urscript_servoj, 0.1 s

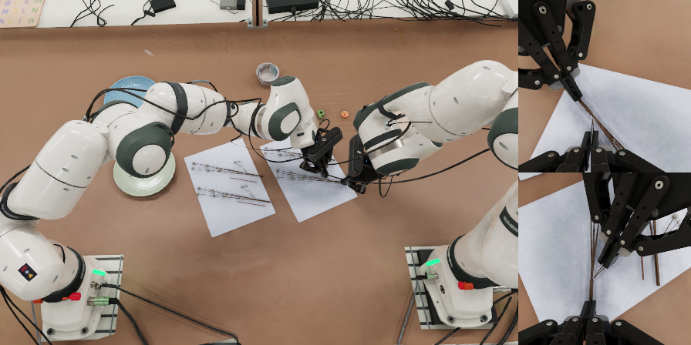R joints 54 10 -10 -155 115 163 -149, 279 -258 22, 8 45 -89, 99 -17 0, 3. L joints -42 63 -23 -70 -18 135 100, 311 -196 20, -42 -39 -82, -65 76 -4, 6. Camera -238 22 1154, 44 -1 -90, -3 -100 -1
servoj([0.9376, 0.1762, -0.1663, -2.7018, 2.0078, 2.8377, -2.5939]) # right
rq_move(246) # right
servoj([-0.7386, 1.0962, -0.4072, -1.2248, -0.3163, 2.3544, 1.7393]) # left
rq_move(239) # left

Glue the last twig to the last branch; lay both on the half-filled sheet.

servoj([0.9365, 0.1762, -0.1663, -2.7018, 2.0078, 2.8377, -2.5939]) # right
rq_move(212) # right
servoj([-0.7348, 1.0963, -0.4114, -1.2273, -0.3220, 2.3658, 1.7416]) # left
rq_move(195) # left
